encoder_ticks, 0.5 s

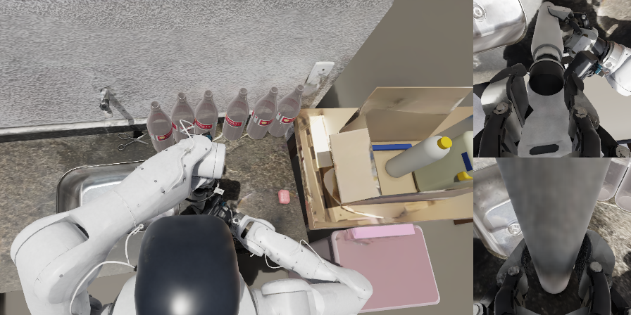R joints 94 29 -129 -132 -51 2 6, 331 -44 101, 59 79 -20, 80 -60 1, 50. L joints 108 95 -140 -85 -90 39 -66, 327 -47 295, 0 -1 -100, -17 -99 1, 37. Camera 102 -21 1194, 32 -15 -94, -8 -99 13
3122,2376,582,540,1468,2068,2122,50,3276,3133,453,1080,1027,2495,1293,37

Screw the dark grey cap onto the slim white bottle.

3122,2375,582,540,1468,2068,2122,10,3281,3150,470,1059,994,2478,1334,0
